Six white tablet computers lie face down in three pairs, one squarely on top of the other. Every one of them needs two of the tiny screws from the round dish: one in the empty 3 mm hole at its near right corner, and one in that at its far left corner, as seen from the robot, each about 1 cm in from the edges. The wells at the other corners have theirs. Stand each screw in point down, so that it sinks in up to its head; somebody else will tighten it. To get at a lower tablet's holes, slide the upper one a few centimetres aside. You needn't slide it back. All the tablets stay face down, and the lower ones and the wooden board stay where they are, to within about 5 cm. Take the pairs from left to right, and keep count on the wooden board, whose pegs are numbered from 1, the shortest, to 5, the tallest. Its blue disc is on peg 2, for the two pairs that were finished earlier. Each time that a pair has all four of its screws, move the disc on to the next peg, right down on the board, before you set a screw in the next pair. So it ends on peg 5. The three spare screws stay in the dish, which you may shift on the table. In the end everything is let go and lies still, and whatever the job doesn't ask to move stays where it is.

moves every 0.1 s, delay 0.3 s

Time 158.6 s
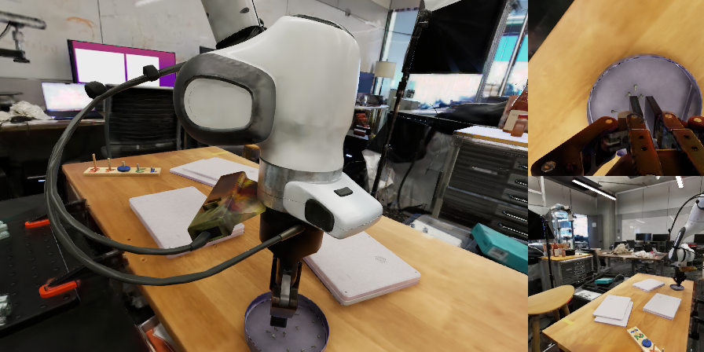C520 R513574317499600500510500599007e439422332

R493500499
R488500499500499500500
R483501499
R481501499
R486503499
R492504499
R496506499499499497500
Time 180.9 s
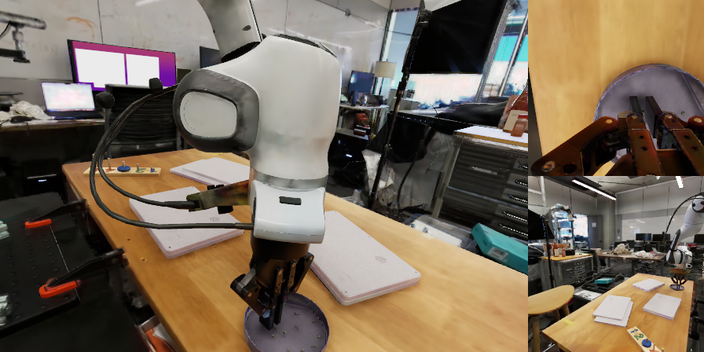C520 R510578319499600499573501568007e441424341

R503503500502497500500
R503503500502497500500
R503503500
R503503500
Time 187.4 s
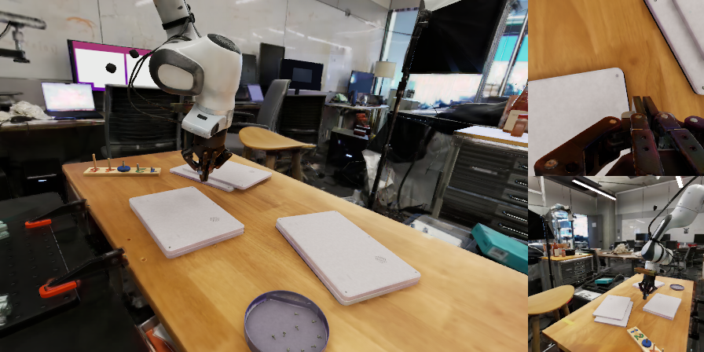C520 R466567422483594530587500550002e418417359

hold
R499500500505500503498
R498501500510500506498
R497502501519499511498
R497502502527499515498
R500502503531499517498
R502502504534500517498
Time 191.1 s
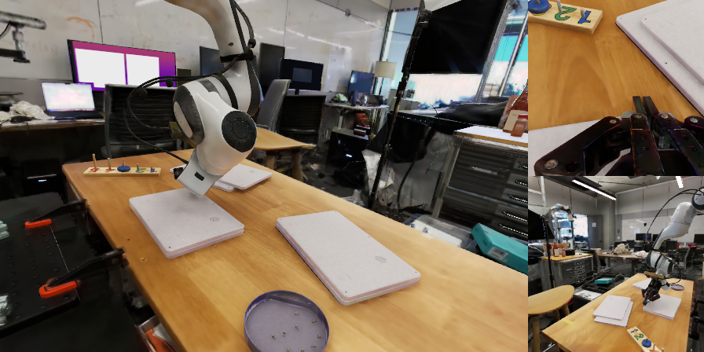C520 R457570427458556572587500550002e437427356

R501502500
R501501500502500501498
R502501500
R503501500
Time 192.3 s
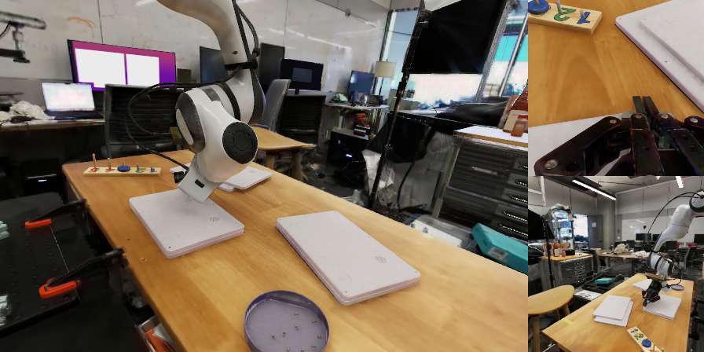C520 R457572427458553574587500550002e440430356

hold
R499501500502500501498
hold
R500501500502500501498
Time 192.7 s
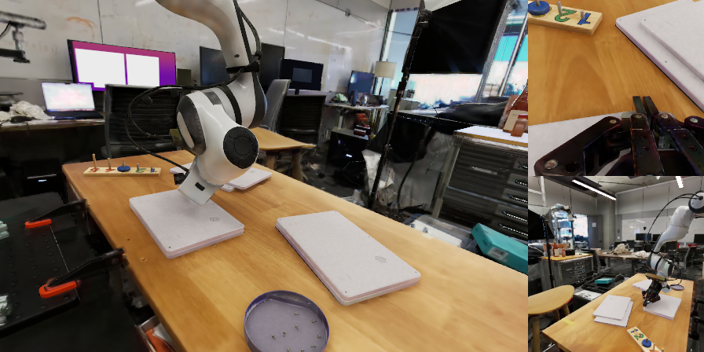C520 R457572427457551575587500550002e441430355

hold
R500501500502500501498
hold
R500501500502500502498
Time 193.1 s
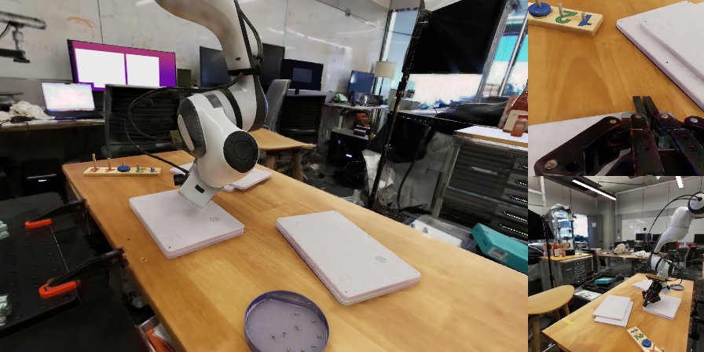C520 R457572427457549575587500550002e441431355

hold
hold
R500502500502500501498
R500502499
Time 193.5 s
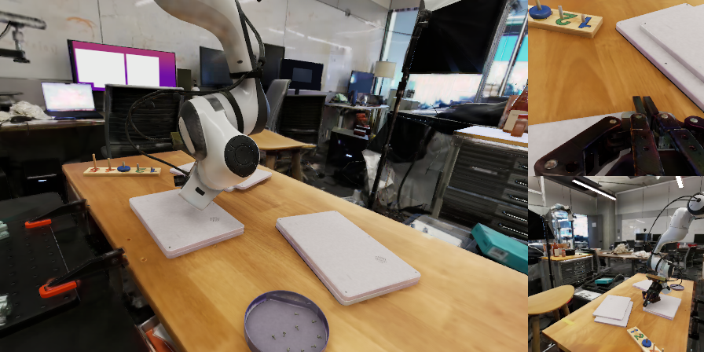C520 R457572427456547576587500550002e443432355

R500502499
R500502499502500501498
hold
hold
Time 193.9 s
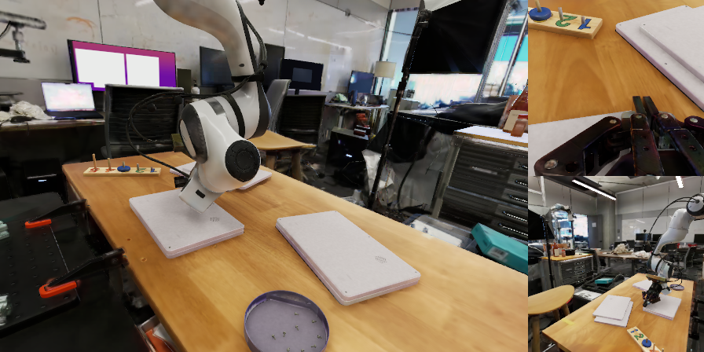C520 R457573427456546577587500550002e443433355

hold
hold
hold
hold
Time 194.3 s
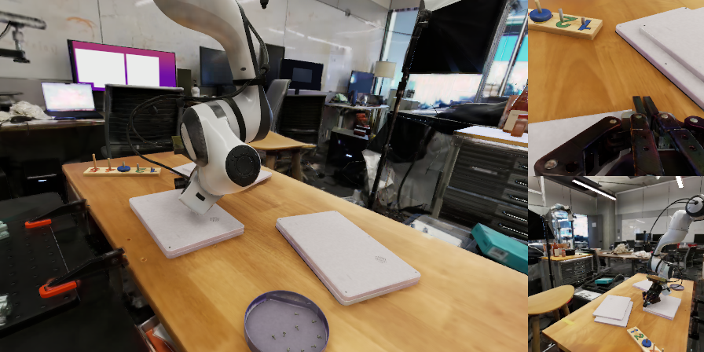C520 R457573427455544578587500550002e444434355

R500501499500500501527
R500501499500500501527
R500501499500500501525
R499501500500499501516
R498501500500499500507
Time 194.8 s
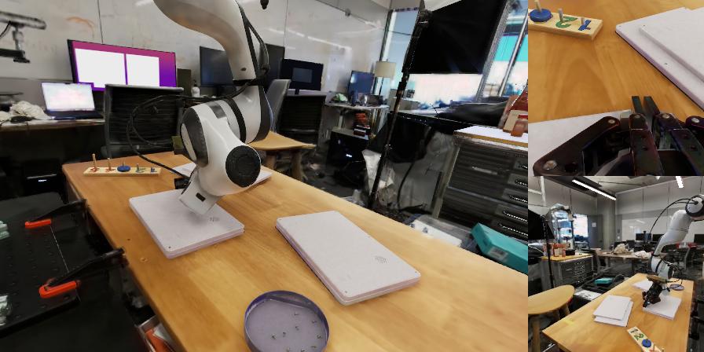C520 R457573427456544578587500550013e445434355

R498500501
hold
hold
hold
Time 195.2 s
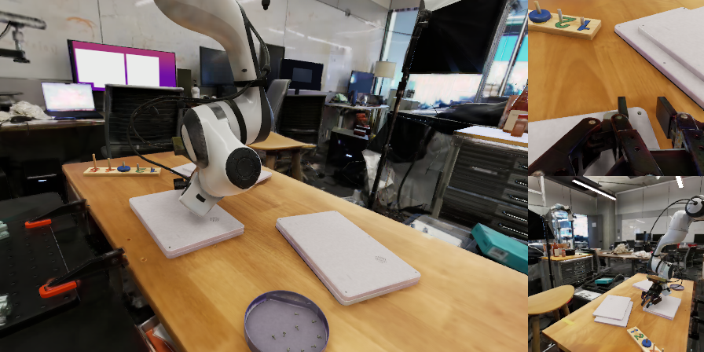C520 R458573426455544578587500550029e445435355

hold
hold
hold
hold
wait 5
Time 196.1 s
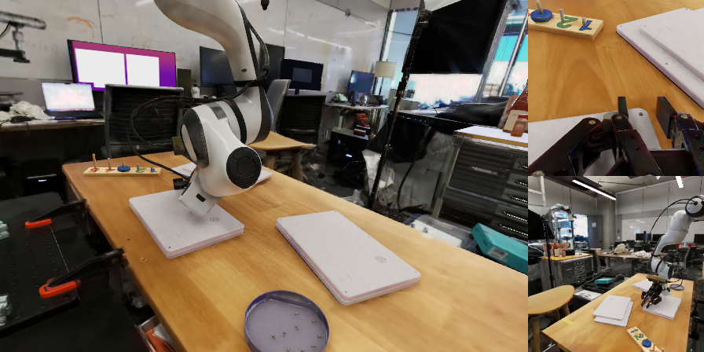C520 R457573427455544578586500550029e445434355

hold
R501496499
R501491499
R501485499
R501479499
R506471492496497498522
R510465484491493496522
R519467471485487492520
R527472462479484487511
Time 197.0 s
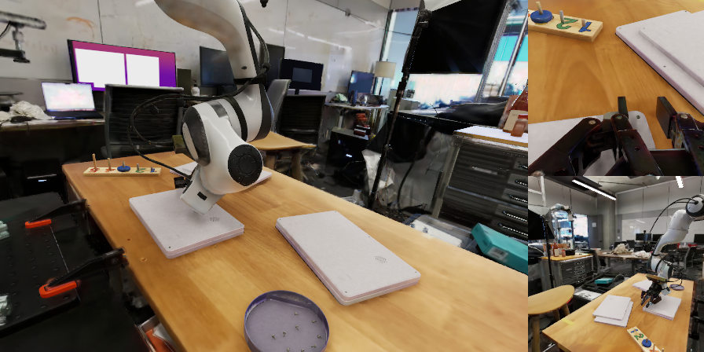C520 R458571427454544577586498552032e443432354

R533480458477481482500
R535487457476479480500
R536494456477478477500
R537499456478478476500
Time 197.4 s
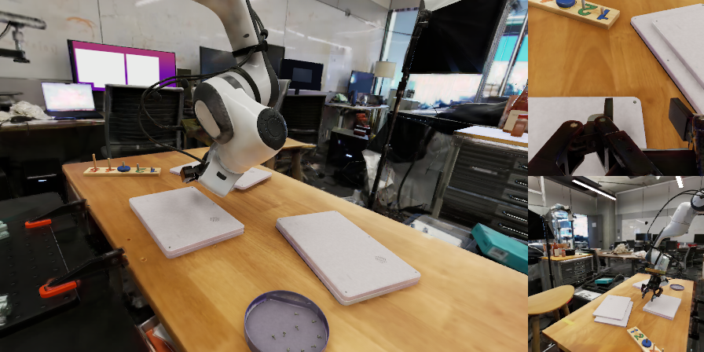C520 R465565417447561560574499567052e437426352

R537503455481478475500
R537504455483478474500
R537506455485478472500
R535506454487477471500
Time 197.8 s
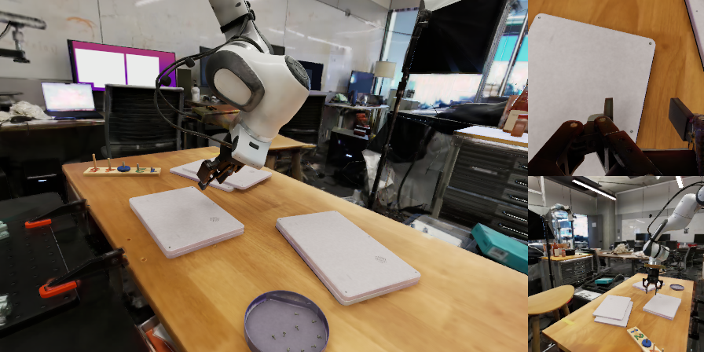C520 R476565403454583530554499584052e432422353

R531507454490477472500
R527507454492477472500
R521508460495480477500
R515508466497483481500
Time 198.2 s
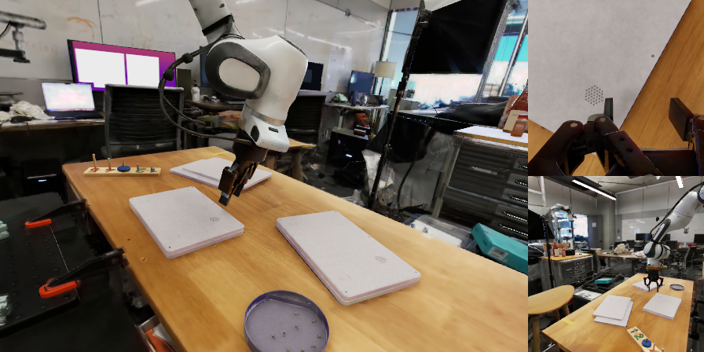C520 R490569390476597507531501595052e429421354

R506503477499489488500
R500500486500493493500
R497497492500497497500
R497495495
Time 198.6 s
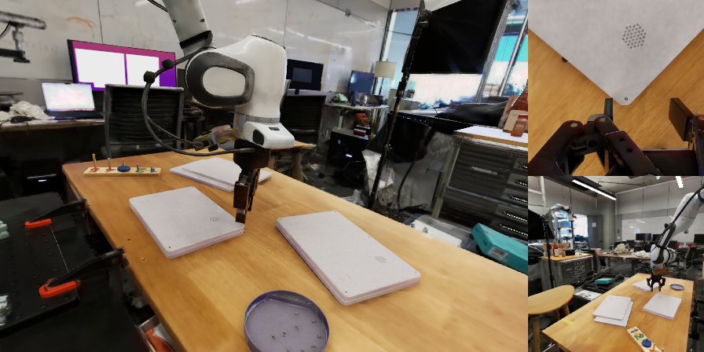C520 R497573380497600500514501599052e428420355

R497495496
R497495495
R496495496
R496495497
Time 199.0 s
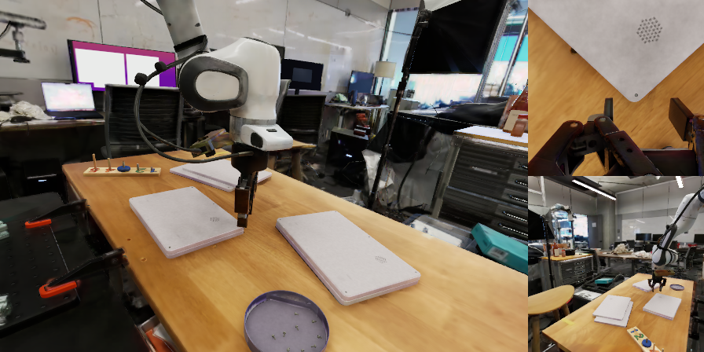C520 R497573380499600499512501599052e428420354

R497496498
R498498499
R500499500
hold
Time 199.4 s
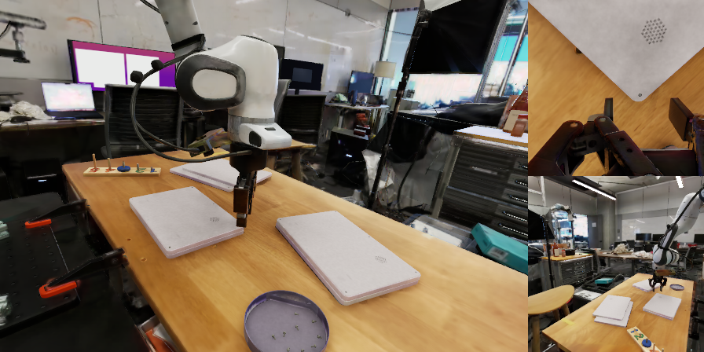C520 R497572379499600500511501599052e427419354

hold
R501502500
R501502500
R501502500
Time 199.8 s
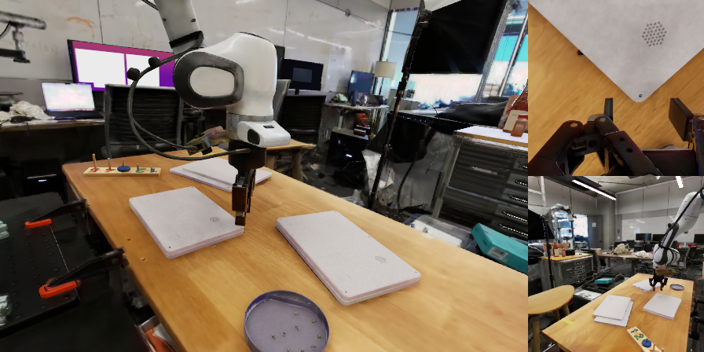C520 R496572378499600500511500599052e426419353

R501502500
R501502500
R501502500
R501502500
R501502500
R501502500
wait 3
R502500501
R502500501
R502499501
R502503502
R501507502
R501510502
R500512502
R500512503
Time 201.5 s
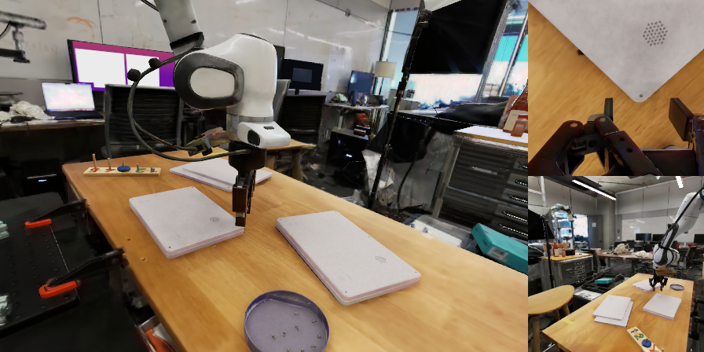C520 R497572378500600499511501599052e427419354

R500512503
R501510503
R501508503
R501506503
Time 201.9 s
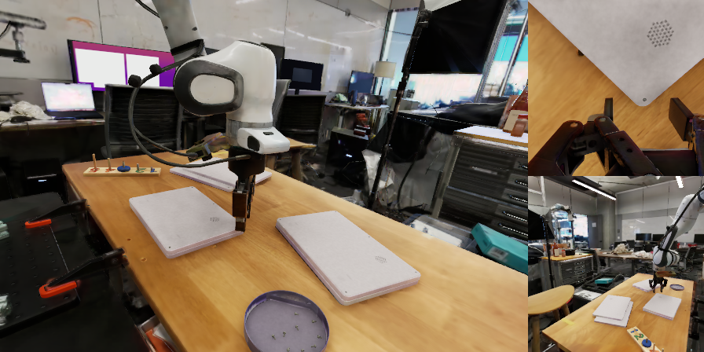C520 R496575378500600498510502599052e428421355

R500504503
R500503503
R500502503
R500501503
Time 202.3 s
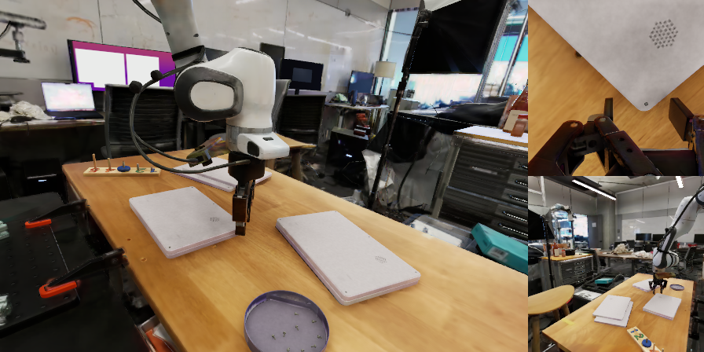C520 R497577378500600498510502599052e430422356

R500501503
R500500503
R500500502
hold
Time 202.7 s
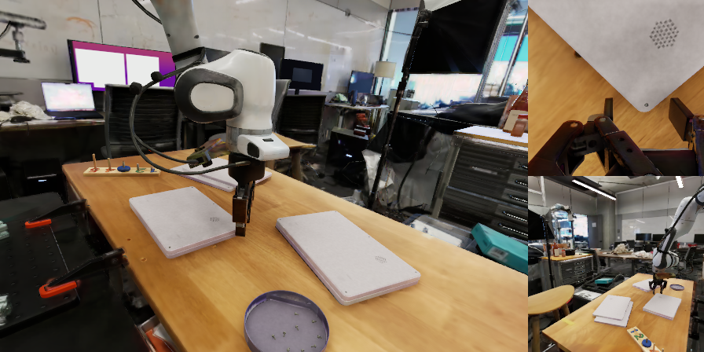C520 R497578378500600498511502599052e430422356

hold
hold
hold
hold
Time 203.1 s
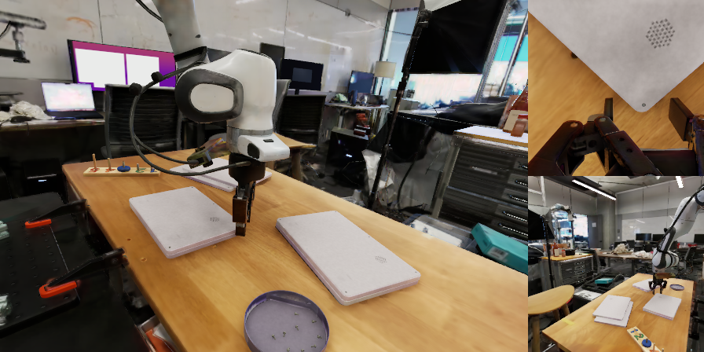C520 R497578379499600500511500599052e430422356

R500501500
R498502500
R496502501
R494502501
R493501501
R491501501
R490500500
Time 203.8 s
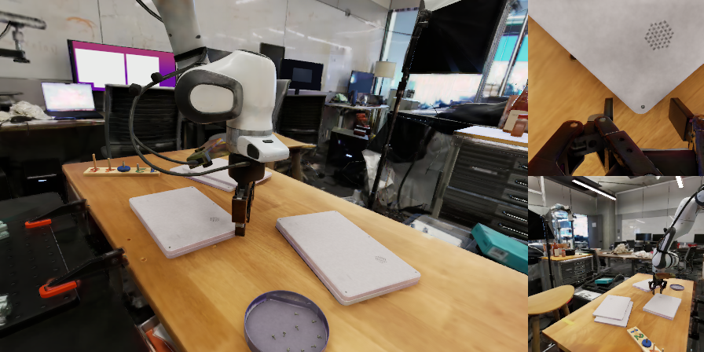C520 R496578379499600500511500599052e430423356

R488500500
R487500500
R485500500
R483500501
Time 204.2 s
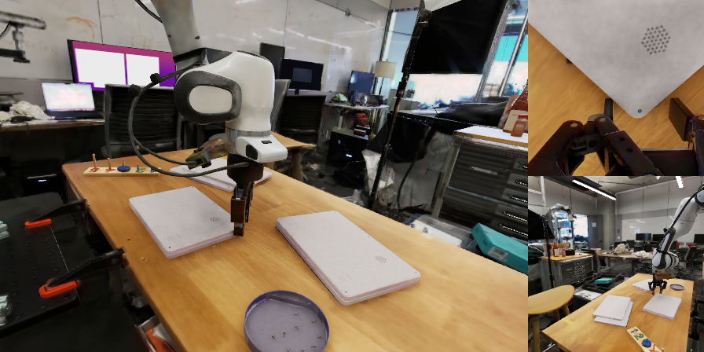C520 R496579380499600500511500599052e430423356

R482500502
R481499503
R480498503
R479498504
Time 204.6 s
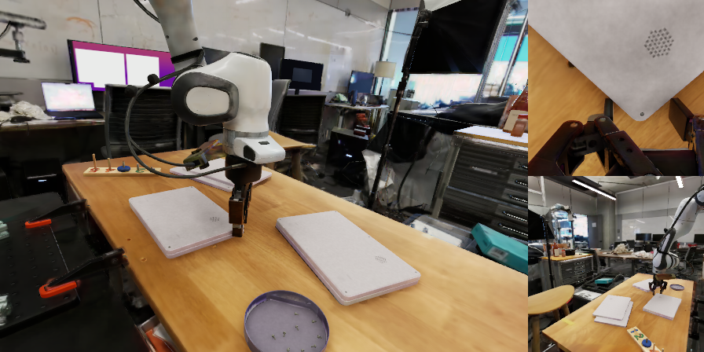C520 R495579379500600500511500599052e430423357

R475498505
R472498505
R468499506
R466499506
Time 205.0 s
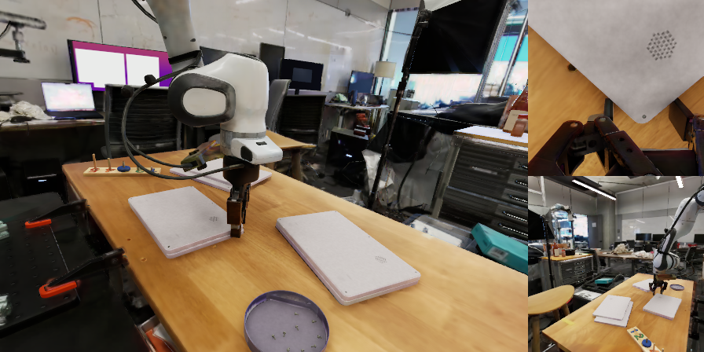C520 R494579380501600500510500599052e430423357

R464499506
R463500506
R462501506499502503500
R462501505499502503500
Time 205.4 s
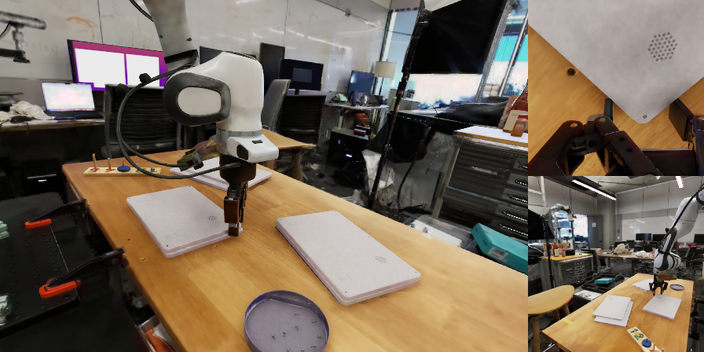C520 R492579380502600500510499600052e429422357

R464502504499502503500
R465502503499502503500
R468502502499502502500
R468502502499503502500
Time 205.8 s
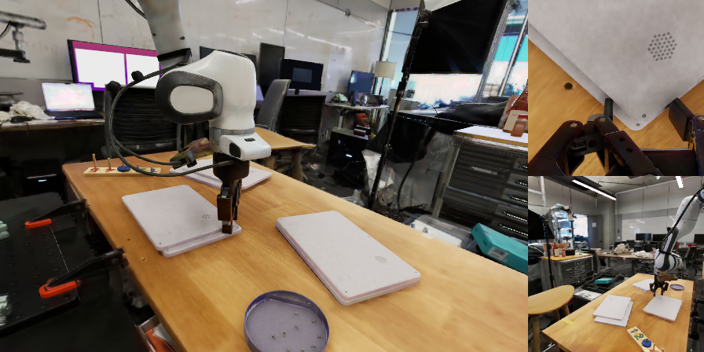C520 R488579382502600501509499600052e427421357

R467502502499503502500
R466502502499503503500
R466502502499502503500
R469502502499502503500
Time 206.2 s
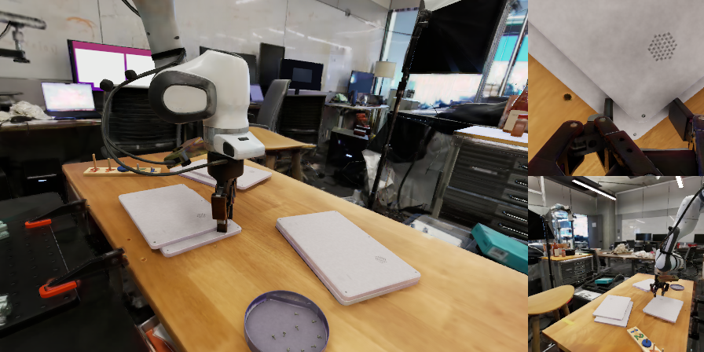C520 R486579382502600501509499600052e426420357

R469502502498502503500
R468502502498503503500
R467502502498503503500
R500500500500500500500
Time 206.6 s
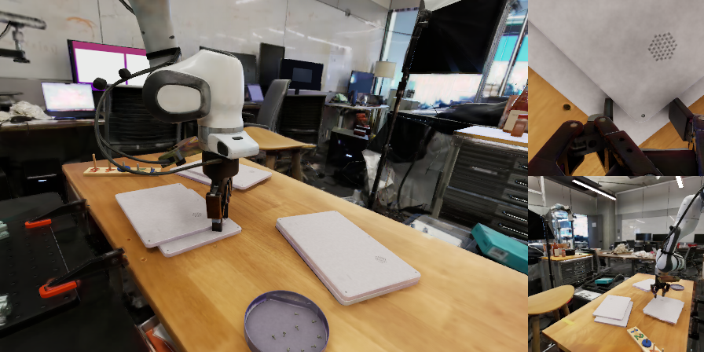C520 R483579383502600501509499600052e425420357

R500500500
hold
hold
hold
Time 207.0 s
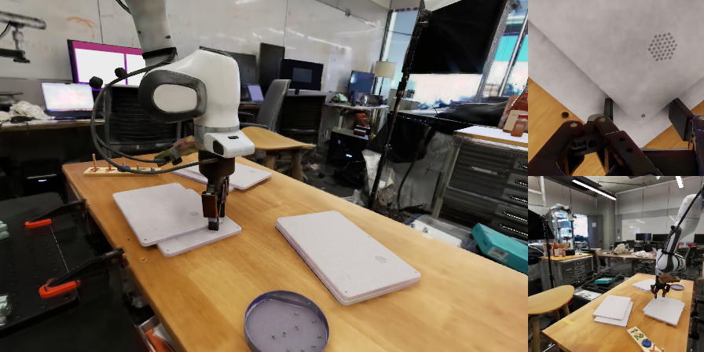C520 R482579384502600501509499600052e425419357

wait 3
R500500499499501501500
R498500500498502503500
R497500500498502503500
R495500500498502503500
R494500500498502502500
R492500501498502502500
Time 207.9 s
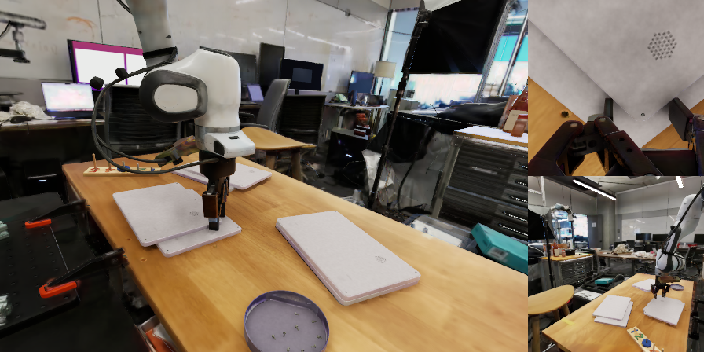C520 R482579384501600501509499600052e425419357

R491500501498502502500
R489500501498502502500
R486501502498502502500
R483501502498502502500
R480501503498502502500
R478501503498502502500
R475501503498502502500
R473502504499502502500
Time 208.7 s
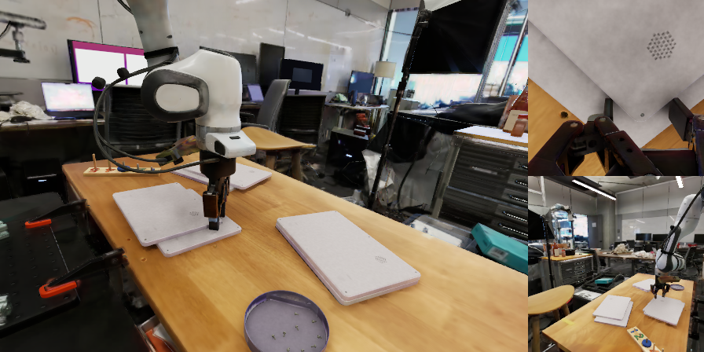C520 R482579384501600501509499600052e425420357

R474502503499502502500
R472502503499503502500
R471502503499503502500
R468502504498503502500
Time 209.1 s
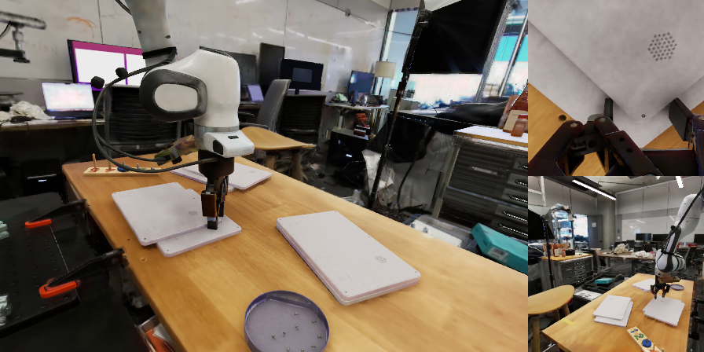C520 R481579385501600501509499600052e424419357

R500500500500500500500
R500500500
hold
hold
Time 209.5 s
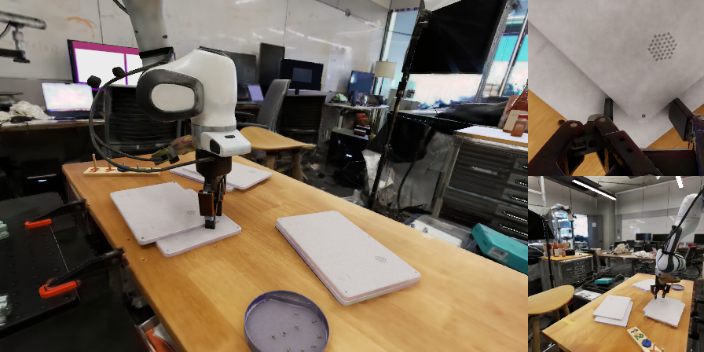C520 R479579385502600501509499600052e424419357

hold
hold
hold
hold
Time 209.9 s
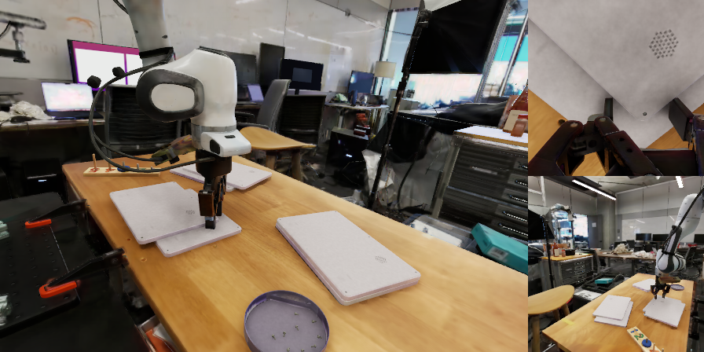C520 R480579385502600501509499600052e424419357

R500500500500500500510
R500500500500500500510
R500500500500500500507
hold
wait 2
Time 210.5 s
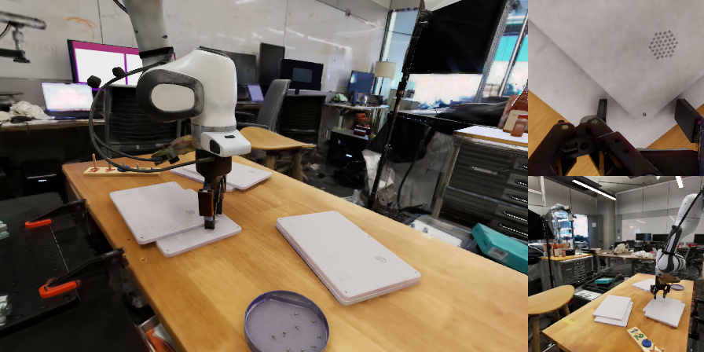C520 R480579385502600501509499600062e424419357

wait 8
R500495500
R500491500
R500486500
R499482499
R509478483500501501460
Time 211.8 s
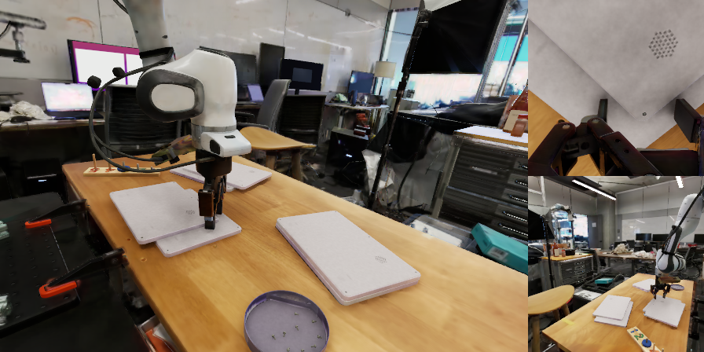C520 R480579385502600501509499600061e424419357

R518476468499501501460
R529478449499501502460
R537482438500500502460
R542486432500499503468
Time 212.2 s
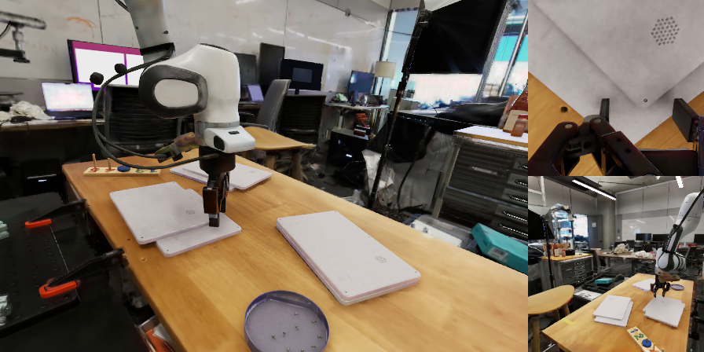C520 R484575382503600501508499600049e424418354

R543490432500499503478
R544493434500499503487
R544496437
R545501439
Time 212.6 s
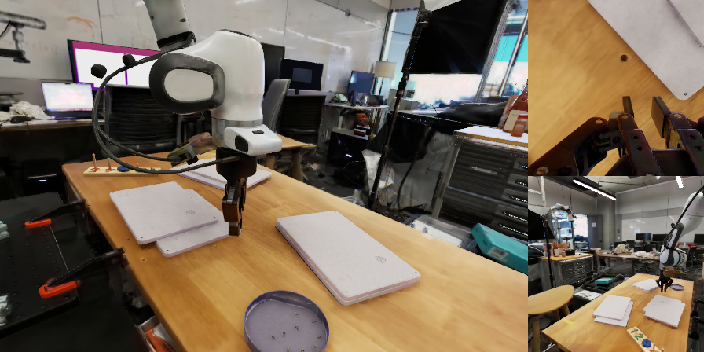C520 R495572365503600500509500600016e426417348

R546505440500499503500
R543509446500499503500
R540511451
R532513464
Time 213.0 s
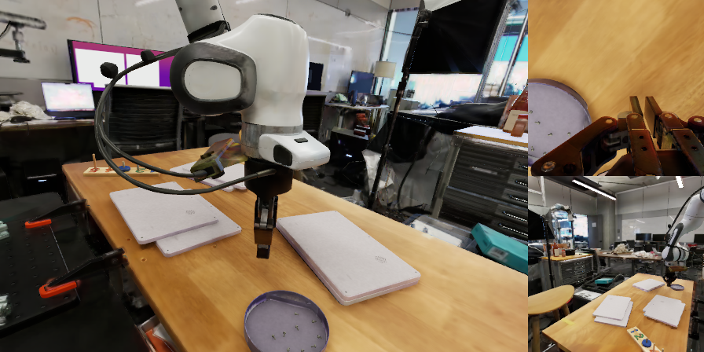C520 R511570341502600500508500600007e433419341

R526515474
R516512489
R509508500
R504504507
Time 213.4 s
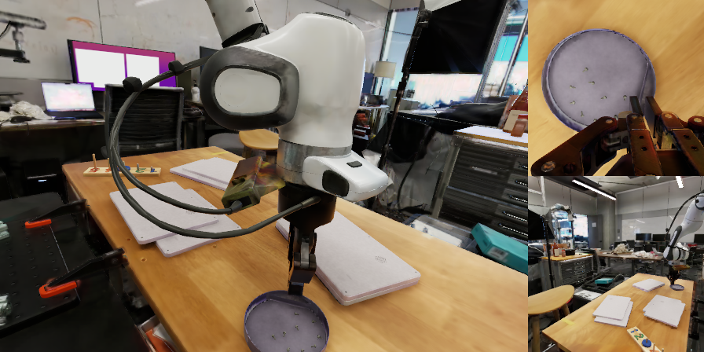C520 R521572325501600498507502600007e440423337

R501501509
R500499509
R500499506
R500499503
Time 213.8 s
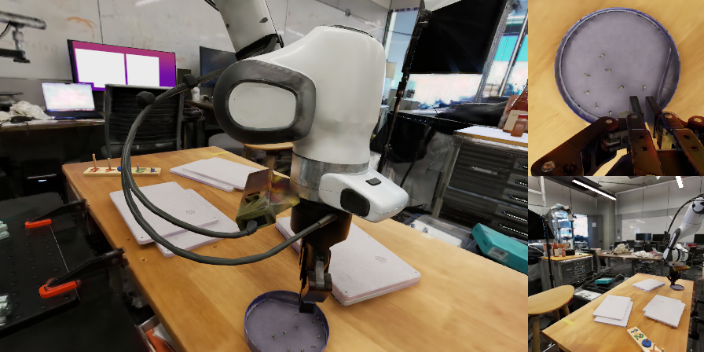C520 R523575324500600498507502600007e443426337

hold
hold
hold
R494501500499498500500
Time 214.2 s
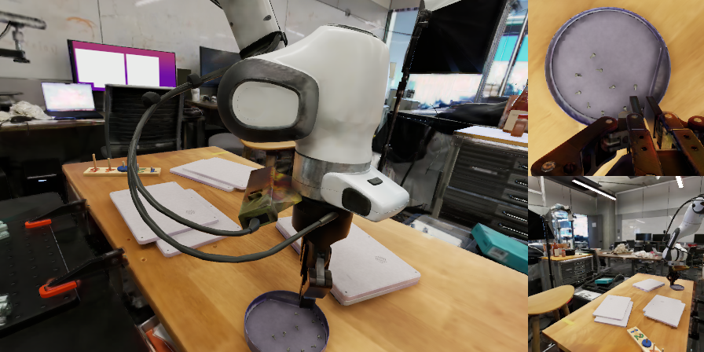C520 R523574325500600500507500600007e443426337

R488501499499496500500
R483502498499497500500
R480502498
R484502498
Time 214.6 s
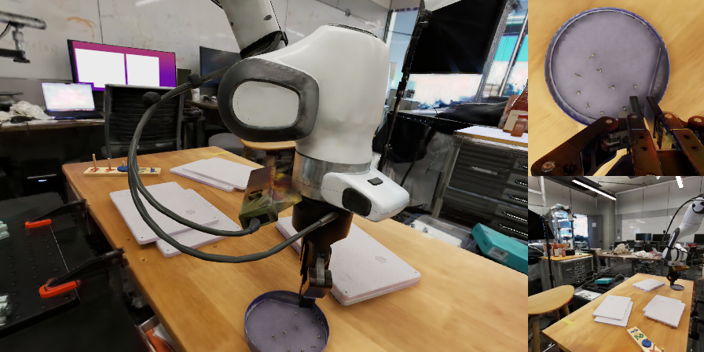C520 R523574325500600500507500600007e443426337

R489501499
R493501499
R495502500
R496503500
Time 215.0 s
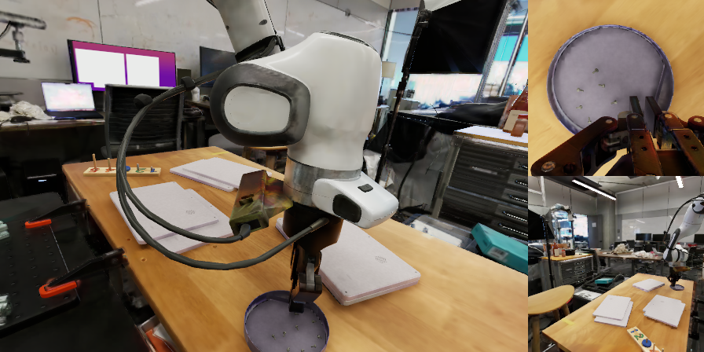C520 R519576325497600500505500600007e443426337

R497505499
R497505499
R498506498
R498505498
